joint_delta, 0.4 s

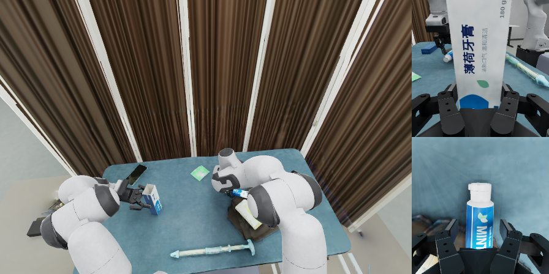R joints 12 31 3 -114 -14 139 -91, 570 -123 38, -6 -16 -99, 95 -31 -1, 60. L joints 39 44 -6 -100 -45 80 106, 482 325 115, -16 -96 -22, -99 16 0, 56. Camera -77 33 1138, 71 -1 -71, -3 -100 -1

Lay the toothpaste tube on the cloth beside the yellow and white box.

R501509499509499503504455 L500500501498502502499529
